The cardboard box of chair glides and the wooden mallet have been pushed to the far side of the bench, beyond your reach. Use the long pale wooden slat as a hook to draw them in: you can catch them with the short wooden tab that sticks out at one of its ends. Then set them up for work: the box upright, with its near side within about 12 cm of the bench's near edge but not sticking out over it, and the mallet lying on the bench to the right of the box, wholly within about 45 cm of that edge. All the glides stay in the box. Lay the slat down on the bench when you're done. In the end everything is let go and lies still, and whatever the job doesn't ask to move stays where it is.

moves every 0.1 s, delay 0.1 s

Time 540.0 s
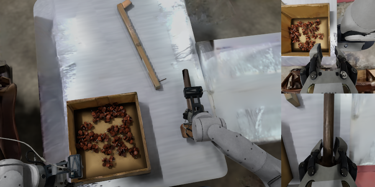C569 R555789342494583555599500510035e624751267 L454755273566574512517500402041e394681194

R504498466501497500490
R503507471
R503516475
R502522483
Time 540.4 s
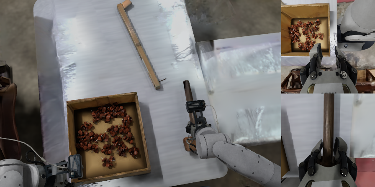C569 R556791330493583556599500513035e630750259 L454755273566574512517500402041e394681194

R502522490
R501513497e495513484
R500506499e494513487
R499500502500500501528
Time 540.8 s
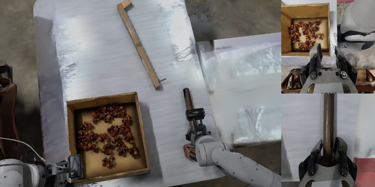C569 R557799326493583555599499513035e630754253 L454755273566574512517500402041e394681194

R500499501500500501528
R500497501500500500525
R499497500500500500508
R499483500e497503500
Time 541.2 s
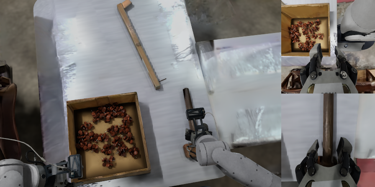C569 R557799326493583555599500513061e629755252 L454755273566574512517500402041e394681194

R499470500e498500504
R502454503
R507444504
R515439507
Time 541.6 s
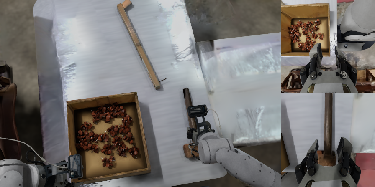C569 R558787325492584553599501513062e630752255 L454755273566574512517500402041e394681194

R521440509503499499500
R514463507503500499500
R505484505503501498500
R500498499
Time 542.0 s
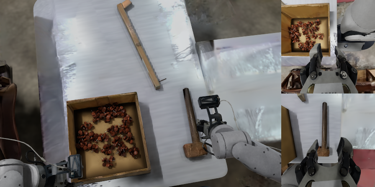C569 R563769328491583555599501514062e638737261 L454755273566574512517500402041e394681194

hold
hold
hold
hold
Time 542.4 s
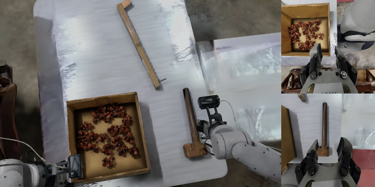C569 R563769327491583556599501514062e638737261 L454755273566574512517500402041e394681194

hold
hold
hold
hold
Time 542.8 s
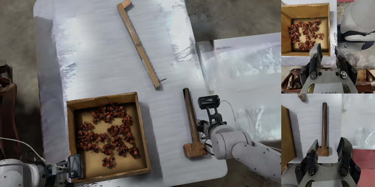C569 R563769327492583556599500514062e638737261 L454755273566574512517500402041e394681194

hold
hold
hold
hold
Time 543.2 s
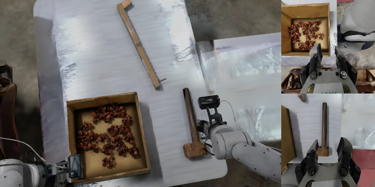C569 R563769327492583556599500514062e638737261 L454755273566574512517500402041e394681194

hold
hold
hold
hold
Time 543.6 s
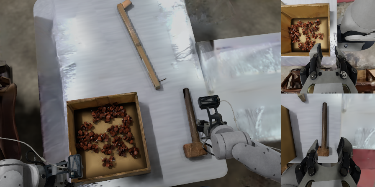C569 R563769327492583556599500514062e638737261 L454755273566574512517500402041e394681194

done
